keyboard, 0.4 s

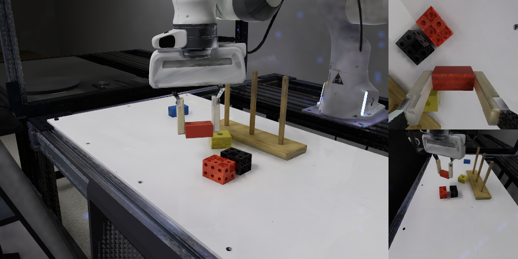R 9 266 748, 3 100 -1, -99 3 -10, 59. Camera 352, 0 34 94, 100 0 0

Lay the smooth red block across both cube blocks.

> d27 r2 s22 q16 x40
